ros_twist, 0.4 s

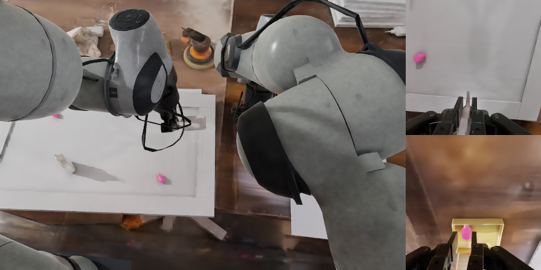R 463 -120 30, -42 -1 -91, 2 -100 1, 23. L 410 99 142, 3 -17 -98, 99 14 0, 15. Camera 2 11 865, 47 1 -88, 11 -99 4

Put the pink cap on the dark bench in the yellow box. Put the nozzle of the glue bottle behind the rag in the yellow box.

right_twist: {linear: {x: -0.001, y: -0.001, z: 0.039}, angular: {x: 0.00, y: 0.00, z: -0.02}}
right_gripper: {position: 0.023}
left_twist: {linear: {x: 0.000, y: 0.000, z: 0.000}, angular: {x: 0.00, y: 0.00, z: 0.00}}
left_gripper: {position: 0.000}
